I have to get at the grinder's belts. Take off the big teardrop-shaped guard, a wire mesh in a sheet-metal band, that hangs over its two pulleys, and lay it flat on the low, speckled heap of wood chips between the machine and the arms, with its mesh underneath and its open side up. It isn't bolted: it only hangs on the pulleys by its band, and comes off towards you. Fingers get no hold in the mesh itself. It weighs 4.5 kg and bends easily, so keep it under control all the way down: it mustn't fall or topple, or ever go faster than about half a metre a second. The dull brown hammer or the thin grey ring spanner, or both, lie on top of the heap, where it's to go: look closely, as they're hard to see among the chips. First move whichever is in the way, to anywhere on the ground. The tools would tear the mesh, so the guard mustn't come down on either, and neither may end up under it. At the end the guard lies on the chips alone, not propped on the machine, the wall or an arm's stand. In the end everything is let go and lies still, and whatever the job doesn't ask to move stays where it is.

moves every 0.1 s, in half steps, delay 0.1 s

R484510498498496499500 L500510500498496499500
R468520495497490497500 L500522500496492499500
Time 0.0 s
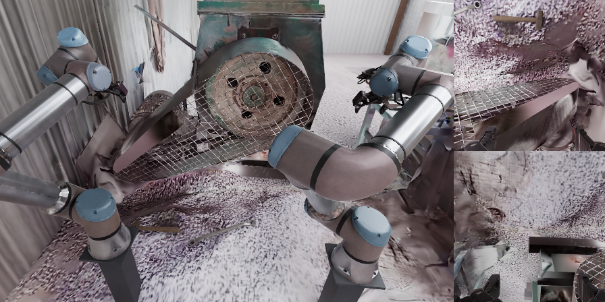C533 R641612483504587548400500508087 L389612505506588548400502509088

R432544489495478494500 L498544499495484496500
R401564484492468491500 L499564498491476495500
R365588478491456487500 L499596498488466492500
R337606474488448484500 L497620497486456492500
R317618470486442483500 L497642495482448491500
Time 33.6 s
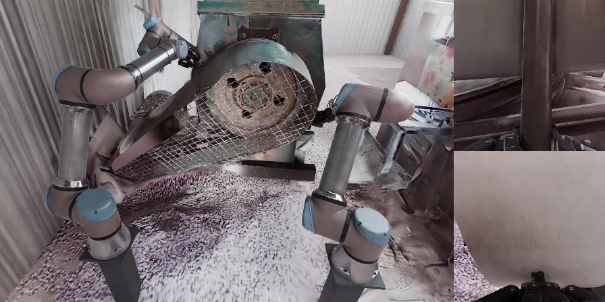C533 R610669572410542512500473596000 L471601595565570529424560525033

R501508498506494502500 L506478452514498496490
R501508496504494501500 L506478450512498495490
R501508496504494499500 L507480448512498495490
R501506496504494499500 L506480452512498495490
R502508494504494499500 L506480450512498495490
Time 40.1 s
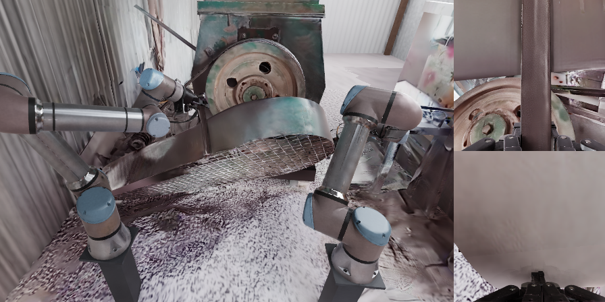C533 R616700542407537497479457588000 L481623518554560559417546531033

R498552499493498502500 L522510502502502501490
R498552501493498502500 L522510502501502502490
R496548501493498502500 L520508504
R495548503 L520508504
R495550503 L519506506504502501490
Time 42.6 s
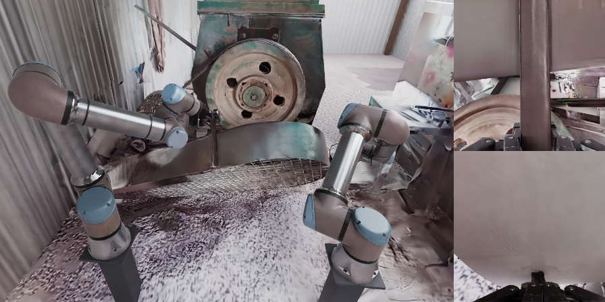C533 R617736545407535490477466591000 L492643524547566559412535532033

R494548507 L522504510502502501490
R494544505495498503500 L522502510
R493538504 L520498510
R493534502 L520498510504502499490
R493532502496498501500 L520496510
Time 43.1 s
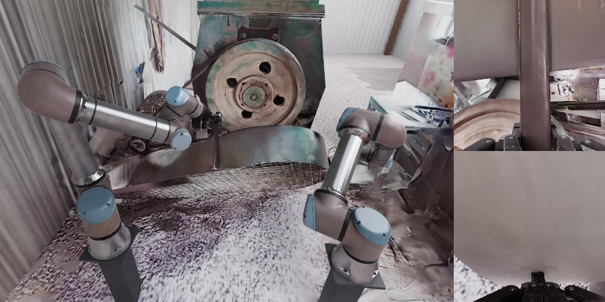C533 R617742547407535489477467592000 L494647525546567558411533533033

R493530502 L520496510
R493528502 L520496510
R493526502 L519494507502502499490
R494524500496498501500 L519492507
R494522500 L517492505
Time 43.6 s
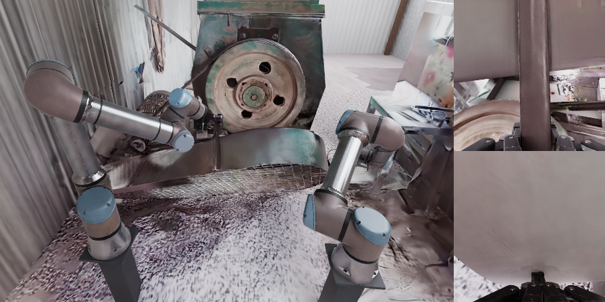C533 R617746547407535488477468592000 L496649526545567559411531533033

R494520500 L515490504
R494518500 L515490504
R494518500 L515490504
R494516500 L515488504
R492516498 L515488504
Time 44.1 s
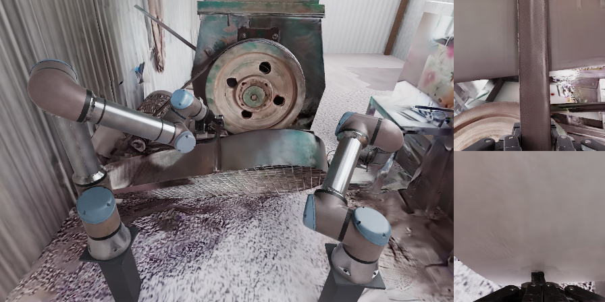C533 R618749548407535488476469592000 L497651527545568559411530533033

R492514498 L513486504
R492514498 L513486504503502497490
R494512500 L513486504
R494512500 L513486504
R494512500 L513486504
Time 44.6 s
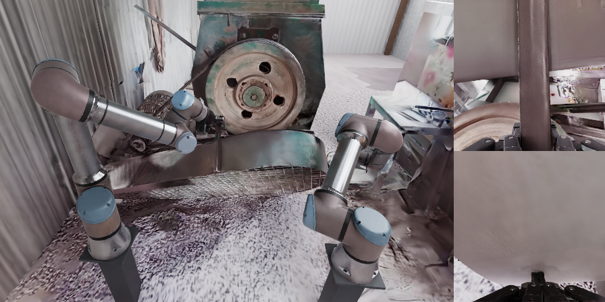C533 R618751548407535487476469592000 L497652527545568559411530533033

R494514500498498501500 L513486504
R494514498 L513486504
R494514498 L513486504
R494512498 L513486504
R494512498 L513484504
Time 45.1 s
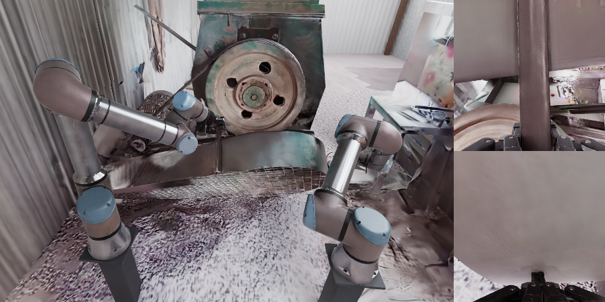C533 R618752549407534487476469592000 L498653527544568559411530533033

R494508498 L513482504
R494506498 L513482504
R495506496 L513482504
R495504496 L513482504
R493504496 L512482501
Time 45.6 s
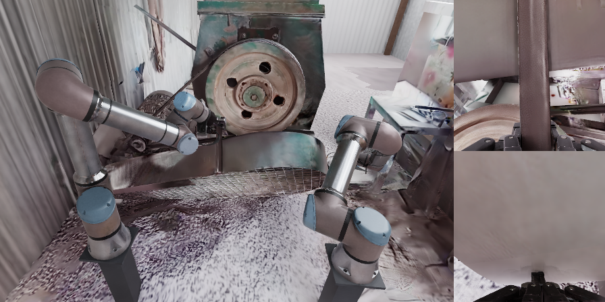C533 R618753549407535487476470592000 L499654528544568559411530534033

R493502496 L512482501
R493502496 L510482501
R493502496 L510482501
R493502496 L510482501
R492502498 L510482501
R492502498 L510482501
R492502498 L510482501
R492506498 L510488501
R492512498 L508492500
R494522498 L508502502
R494528498 L506510502
R496534501 L506518502
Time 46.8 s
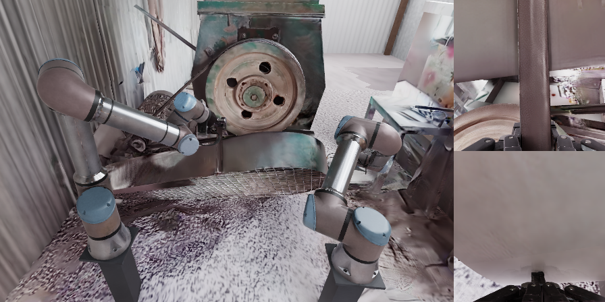C533 R618754549407534487476470592000 L499655528545567559411530534033

R496538501 L505522504
R498538501 L505522504
R498536501 L505520504
R496532501 L505516504
R496528499 L508512502
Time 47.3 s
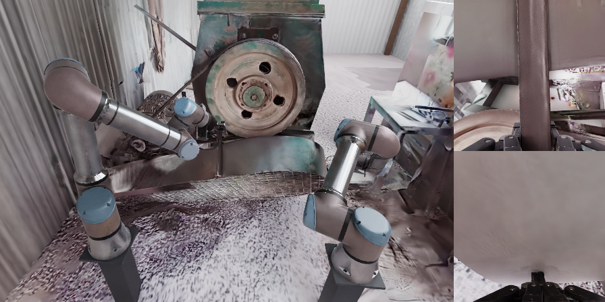C533 R619759549407534487476470592000 L499660528545567559411530534033

R496524499 L507508498
R497522497500500500500 L508508494
R495516494502500499500 L506508485506500495490
R496514493 L507508477507500496490
R495512490504498499500 L505508468507500496490
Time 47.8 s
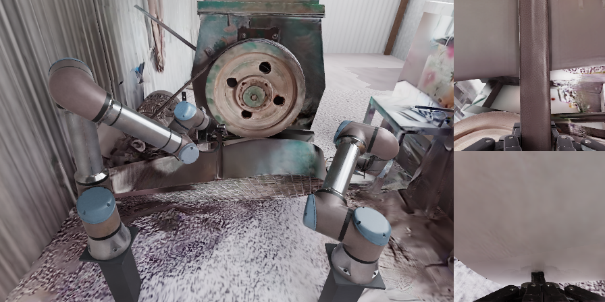C533 R619762549407535487476469592000 L499663528545566559411530534033

R495508488506498500500 L505508460509500496490
R495504488509498498500 L504506457509500496490
R494504486511498499500 L505504447512500495490
R494502486511498499500 L508506436514500496490
R494500486511498499500 L508502436514502494490
